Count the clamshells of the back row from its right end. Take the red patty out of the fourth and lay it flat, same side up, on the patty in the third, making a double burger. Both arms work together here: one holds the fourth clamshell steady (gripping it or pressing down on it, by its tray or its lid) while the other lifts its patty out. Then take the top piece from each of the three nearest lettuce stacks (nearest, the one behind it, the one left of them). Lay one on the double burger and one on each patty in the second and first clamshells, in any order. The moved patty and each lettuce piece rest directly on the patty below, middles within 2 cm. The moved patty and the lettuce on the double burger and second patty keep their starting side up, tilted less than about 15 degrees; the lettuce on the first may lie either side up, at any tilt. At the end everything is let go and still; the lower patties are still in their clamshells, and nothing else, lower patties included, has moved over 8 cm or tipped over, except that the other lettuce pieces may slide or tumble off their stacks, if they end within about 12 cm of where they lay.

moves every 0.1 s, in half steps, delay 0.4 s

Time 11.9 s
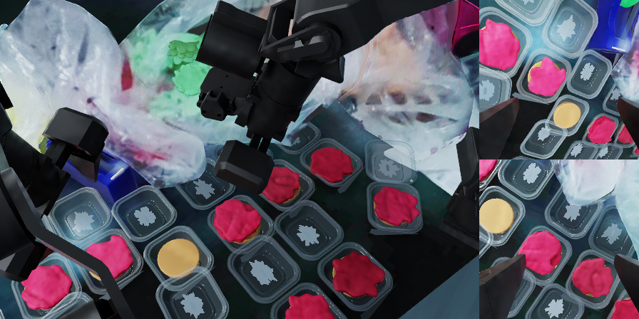C551 R499628359466594509530501595076 L448625334508595529538470587086

R435508628506518494500
R445518636506518494500
R458526635506518494500
R472530627506516494500
R483530611503514493500
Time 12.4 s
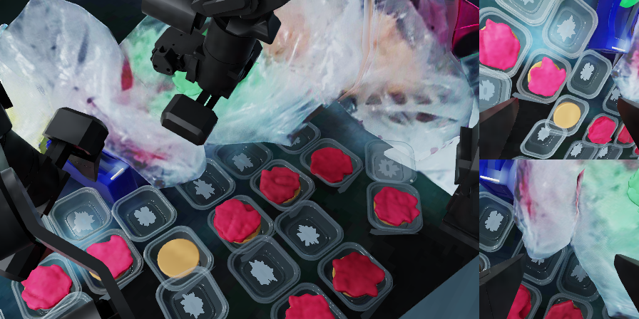C551 R484628381472594517541496591076 L448625334508595529538470587086

R492526587502510496500
R498518550502506496500
R500508519
R498500504
hold
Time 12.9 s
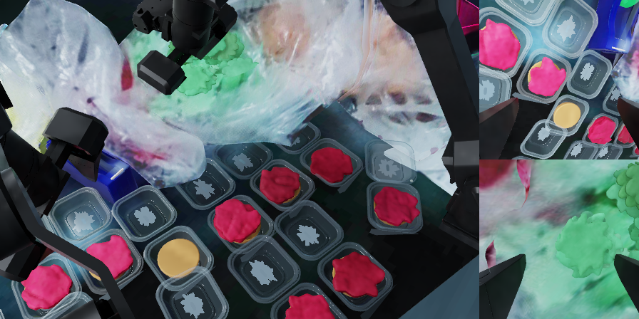C551 R476635412480595524554490584076 L448625334508595529538470587086

hold
hold
hold
R501514502500500504500
R503540501501498509500
